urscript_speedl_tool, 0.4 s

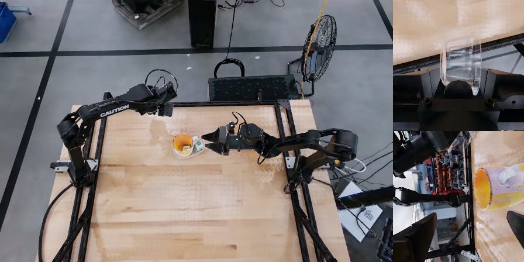R 31 841 324, -97 19 11, 19 98 -3, 79. L -208 862 491, -17 88 44, -97 -24 9, 52. Camera 996, -1 91 40, 100 1 0

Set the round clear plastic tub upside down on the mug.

speedl(in_tool([0.016, -0.007, 0.005, 0.06, -0.14, -0.01]), a=5) # right
rq_move(1) # right
speedl(in_tool([-0.002, 0.007, -0.046, 0.30, 0.00, -0.16]), a=5) # left
rq_move(123) # left
